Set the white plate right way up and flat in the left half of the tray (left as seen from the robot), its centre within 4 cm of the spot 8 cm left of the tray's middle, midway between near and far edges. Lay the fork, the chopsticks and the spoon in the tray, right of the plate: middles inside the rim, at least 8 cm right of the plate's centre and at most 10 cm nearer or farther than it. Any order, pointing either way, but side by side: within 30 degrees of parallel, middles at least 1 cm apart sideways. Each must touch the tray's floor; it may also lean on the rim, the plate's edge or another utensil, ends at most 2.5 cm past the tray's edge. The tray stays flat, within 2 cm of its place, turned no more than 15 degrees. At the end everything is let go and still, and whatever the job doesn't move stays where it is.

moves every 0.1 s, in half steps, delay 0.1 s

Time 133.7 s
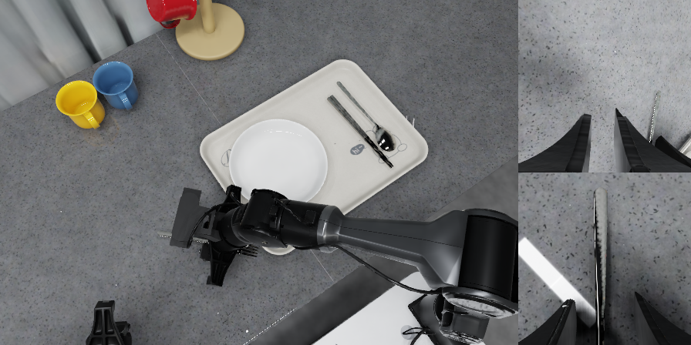C567 R474685294455589508517500598024 L447659257488586550504450586018

R511512497499500494477
R511512497499500494495
R513512498497502493495
R513512498497502493495
R505506491499500494495
R497498486499500494495
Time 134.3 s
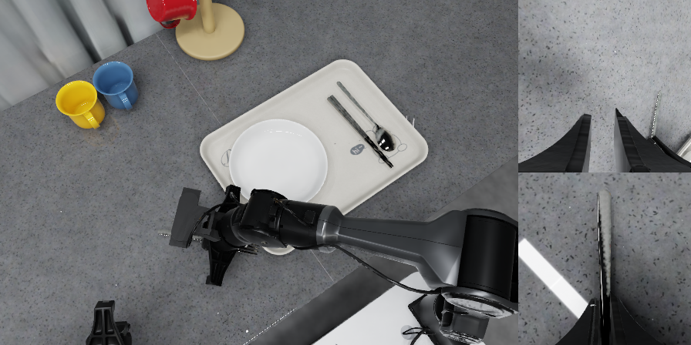C567 R474685294455589508518500598006 L447659257488586550504450586018

R494496487499500494495
R496492488
R496476491
R496460491
R494434491
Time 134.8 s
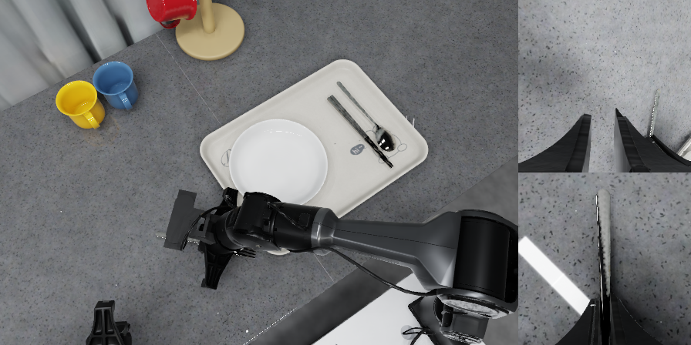C567 R474685292458591507518500598006 L447659257488586550504450586018

R491412495
R489422498
R494444501503500507495
R496460502503500507495
R496462502503500507495
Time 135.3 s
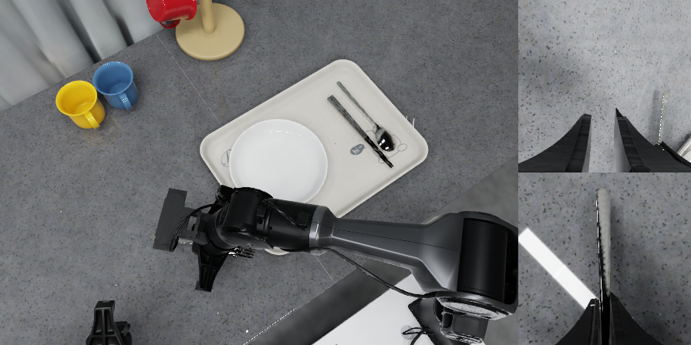C567 R473679291461592506517501598006 L447659257488586550504450586018

R496462502503500507495
R493462503505500508495
R494468501503500507495
R497478501501500506495
R500488500
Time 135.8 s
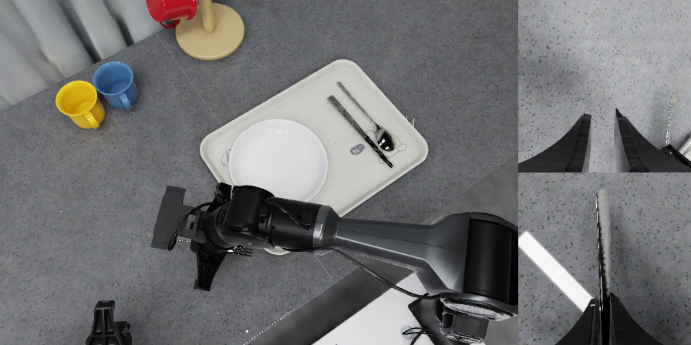C567 R472675291459591508517500598006 L447659257488586550504450586018

hold
hold
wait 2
R518494516500508500495
R537488532500516500495
R558488547500522500495
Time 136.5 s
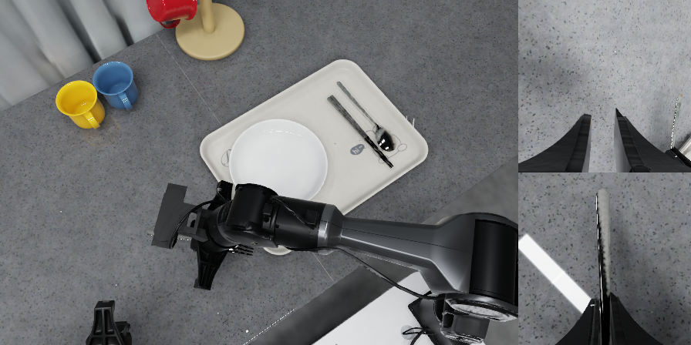C567 R473673292458590508519500598006 L447659257488586550504450586018

R569492557501526498495
R574496560499526497495
R549502542499518497495
R549504542499518497495
R557506545499522497495
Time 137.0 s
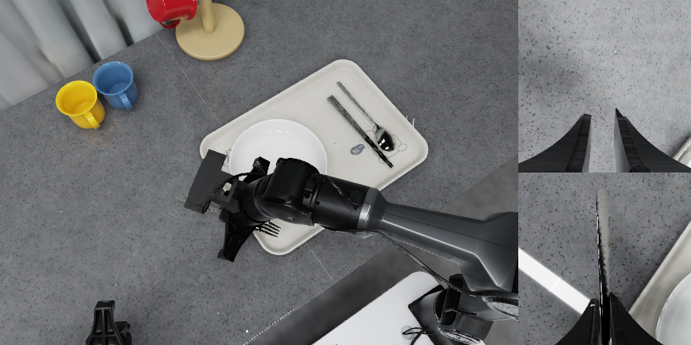C567 R485669303459590516535500594006 L447659257488586550504450586018

R570506555499526497495
R550508540499518497495
R549510542500518496495
R556512546500520496495
R567512555499526494495
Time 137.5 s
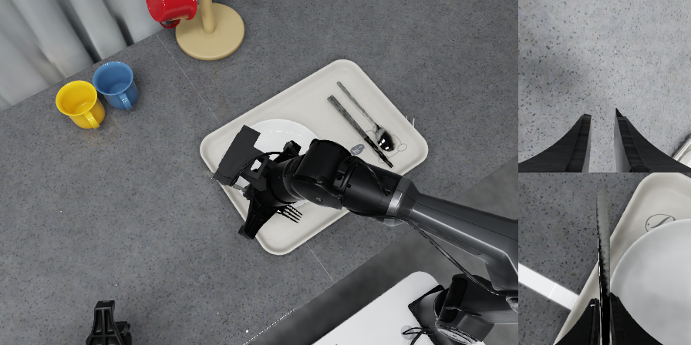C567 R495667311460589521547500588006 L447659257488586550504450586018

R549514542498518496495
R551516543498518496495
R559518546498520496495
R566518553498524496495
R545516537498518496495
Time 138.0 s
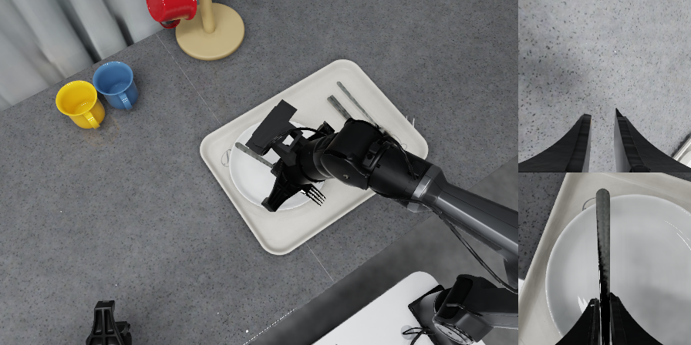C567 R507666321465589528560499580006 L447659257488586550504450586018

R545518537498516496495
R553522544497520498495
R566524553497524498495
R547522538497518498495
R544522539497516498495
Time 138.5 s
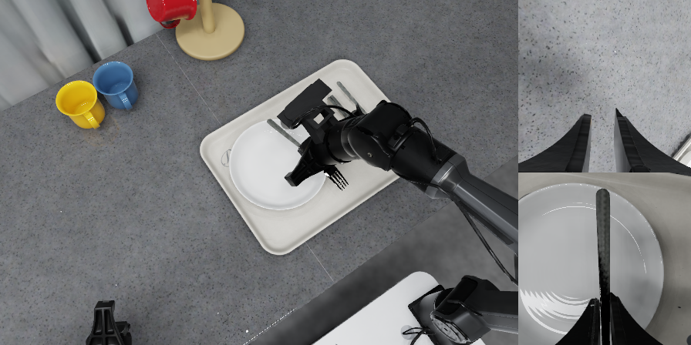C567 R519667330470590533572498570006 L447659257488586550504450586018

R549524547497520501495
R560528556497524501495
R541526540498516499495
R540540539498512499495
R542554542496508500495
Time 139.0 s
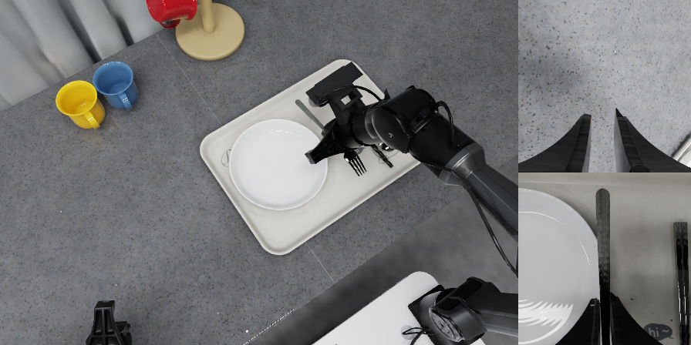C567 R530668338474589537580498560006 L447659257488586550504450586018

R551564550496510500495
R537582539496506500495
R521594527
R508584514
R502566508
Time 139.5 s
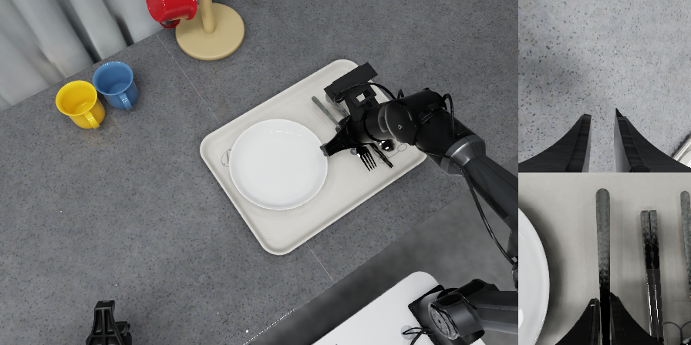C567 R537678344476589538583499556006 L447659257488586550504450586018

R500542507
R501530506
R500526504
R501526503
R501526503494502499516
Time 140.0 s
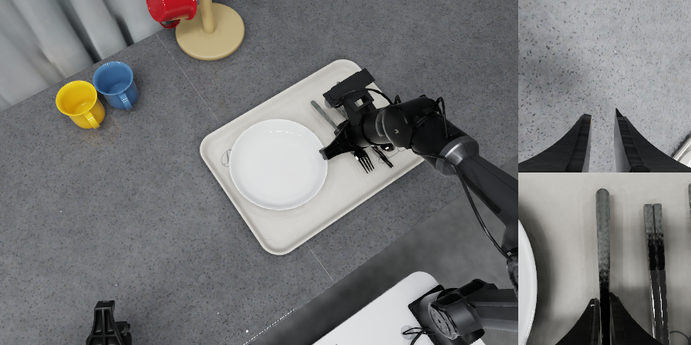C567 R537681345475589538582499557006 L447659257488586550504450586018

R501526503494502499516
R502522501496502500511
R502512501
R500506500
hold
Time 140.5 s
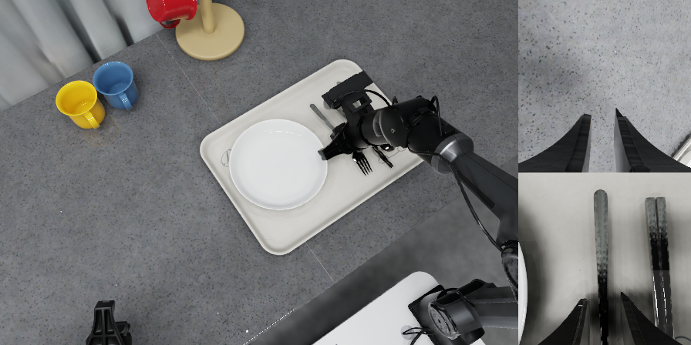C567 R538684345476590536583500556021 L447659257488586550504450586018

R501460498
R501416498
R511382479
R522364457
R521408462
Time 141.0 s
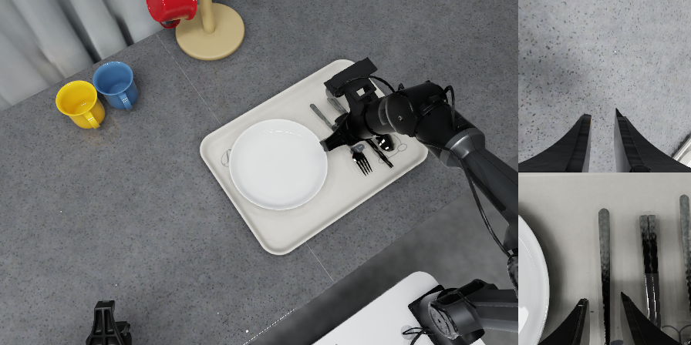C567 R538670343474590536583501556021 L447659257488586550504450586018

R517452476
R511484490
R508492495
R507492497
R507490497
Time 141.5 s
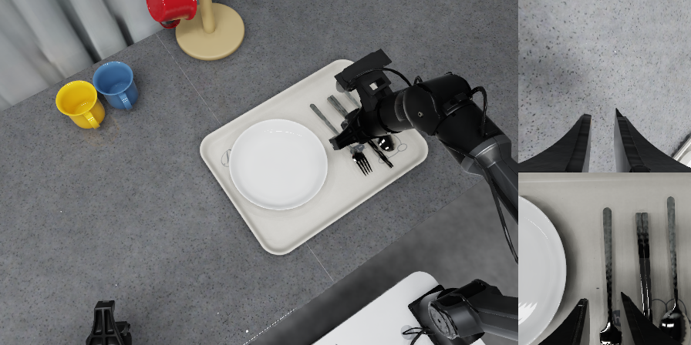C567 R539665341475590536583501556021 L447659257488586550504450586018

R506492499
R503494499
hold
hold
hold
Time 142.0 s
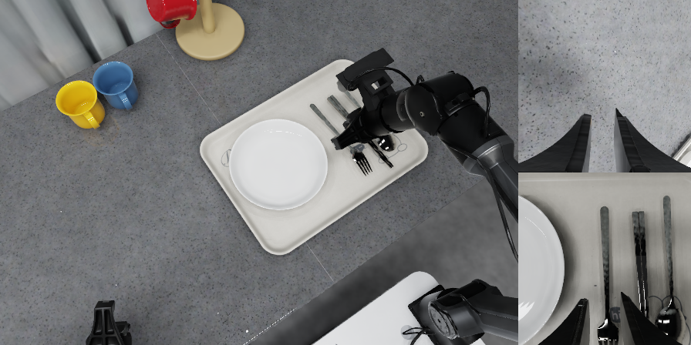C567 R540664340476590536583500556021 L447659257488586550504450586018

hold
hold
hold
hold
hold
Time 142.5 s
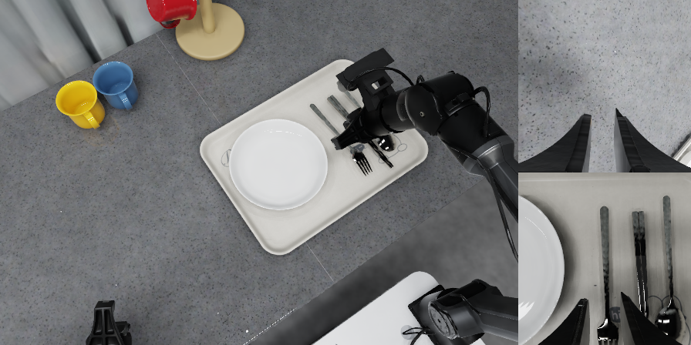C567 R540664340476590536583500556021 L447659257488586550504450586018

hold
hold
hold
hold
hold
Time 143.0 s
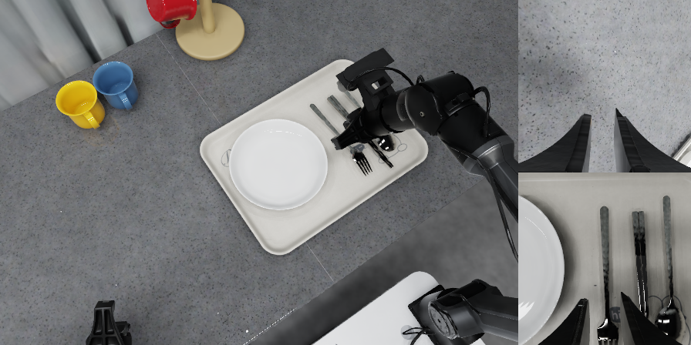C567 R540664340476590536583500556021 L447659257488586550504450586018

done
